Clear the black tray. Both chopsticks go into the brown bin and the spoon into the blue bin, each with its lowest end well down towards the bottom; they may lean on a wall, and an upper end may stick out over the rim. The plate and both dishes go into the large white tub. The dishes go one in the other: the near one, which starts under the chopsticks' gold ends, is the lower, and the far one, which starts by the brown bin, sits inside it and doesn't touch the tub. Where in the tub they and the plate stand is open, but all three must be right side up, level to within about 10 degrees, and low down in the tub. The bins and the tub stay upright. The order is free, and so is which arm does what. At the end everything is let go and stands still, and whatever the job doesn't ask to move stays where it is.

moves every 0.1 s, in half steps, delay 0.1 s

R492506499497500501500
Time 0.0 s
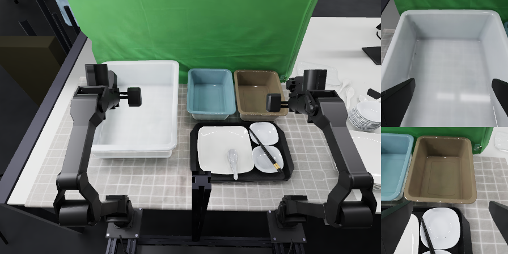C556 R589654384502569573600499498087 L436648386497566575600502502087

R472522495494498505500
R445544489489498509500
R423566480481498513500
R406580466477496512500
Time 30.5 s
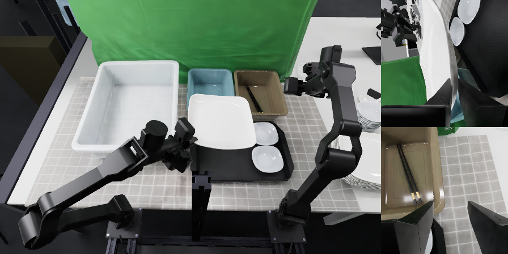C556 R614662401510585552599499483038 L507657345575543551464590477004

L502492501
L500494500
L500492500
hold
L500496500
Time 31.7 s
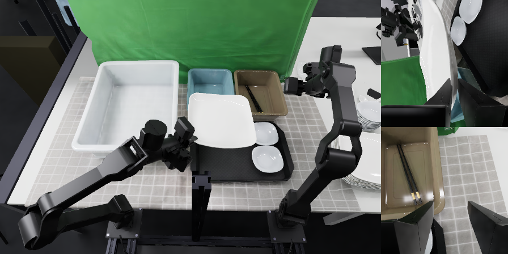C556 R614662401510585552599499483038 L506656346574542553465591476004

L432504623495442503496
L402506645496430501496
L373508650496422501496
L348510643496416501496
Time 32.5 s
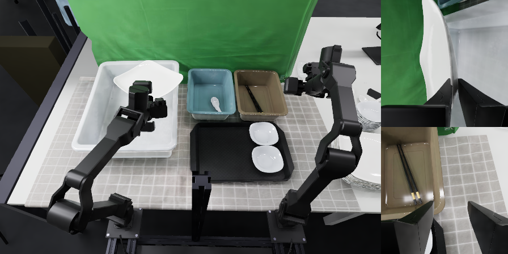C556 R614662401510585552599499483038 L457660394498547588500588453004

L423506526500470500496
L469502511500488500496
L493502502
hold
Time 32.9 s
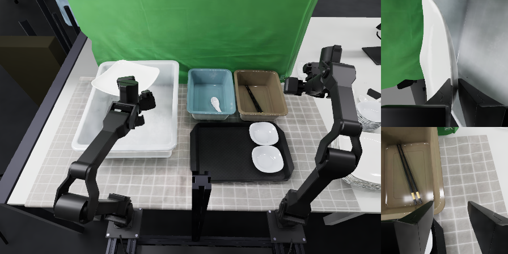C556 R614662401510585552599499483038 L444661399482547586508588454004

hold
hold
L503540516494498500496
L509628543482494496496
L510702547471488493496
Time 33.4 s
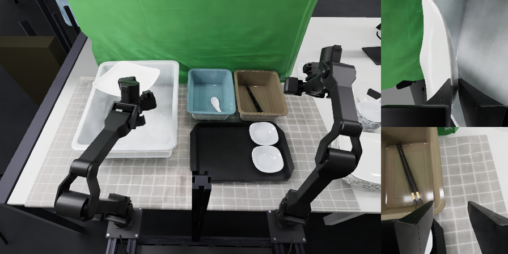C556 R614662401510585552599499483038 L444666401481549585509587452004

L506682527475488494496
L500586506489494496496
L499516502
hold
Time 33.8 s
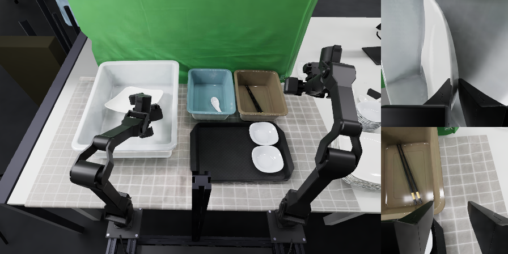C556 R614662401510585552599499483038 L445694405479561576516579441005

hold
hold
hold
L502534501492500499495
L501598498475500494495
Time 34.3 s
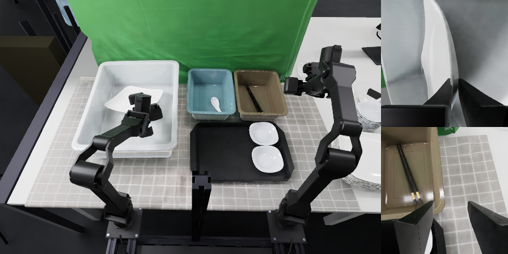C556 R614662401510585552599499483038 L445694405479561576516579441005

L500618494469500492496
L498572493481500494500
L499520496
L501506496
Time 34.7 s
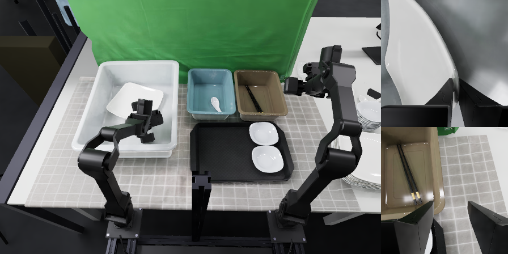C556 R614662401510585552599499483038 L445709404481571568519570431002

L501504496
L499504496
L499506497
L499506497
L501504498
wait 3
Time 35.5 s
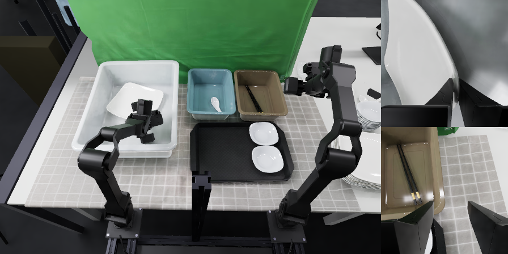C556 R614662401510585552599499483038 L445709404481571567519570431002

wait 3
L500498500500500500523
L500500500499500502523
L500500500500500500519
L501496503
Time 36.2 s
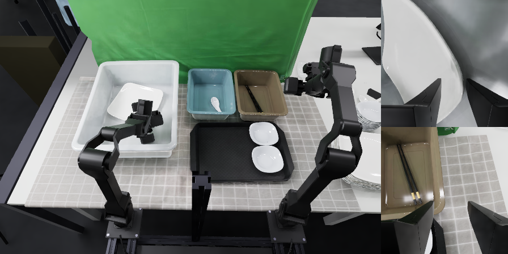C556 R614662401510585552599499483038 L445710404481572567519569430027

hold
hold
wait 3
L504488487494502500500
L506476475488500498500
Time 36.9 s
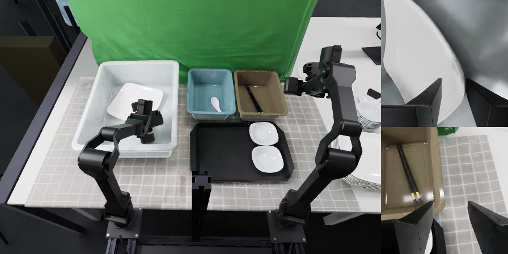C556 R614662401510585552599499483038 L445709404481572567519569430026

L505444483489500496500
L501422496490500497500
L507398504496506499500
L515390507500512500500
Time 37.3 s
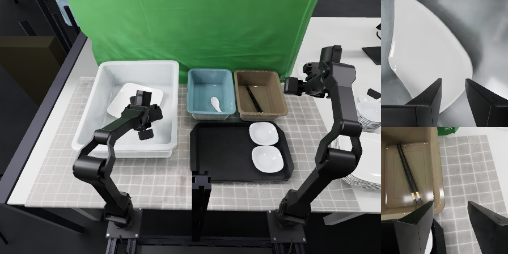C556 R614662401510585552599499483038 L446698401483577561520564425026

L538396493504524499500
L557404480506534500500
L568414471506540502500
L569416469506540500500
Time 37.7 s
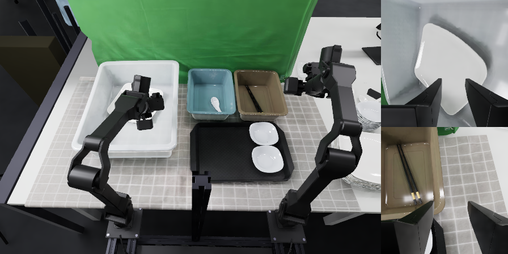C556 R614662401510585552599499483038 L454677400494575565506566425026

L570418465506540500500
L570422465506540500500
L572420466506540500500
L570418465506540500500
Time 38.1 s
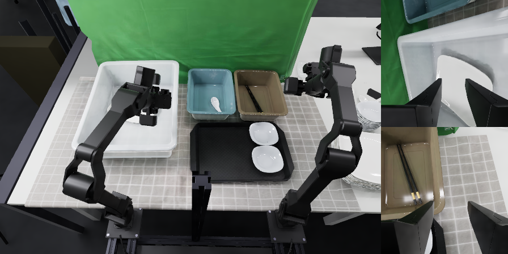C556 R614662401510585552599499483038 L468661394513573567486569429026

L560428469506534502500
L553440473506530502500
L530468486502516501500
L509490497
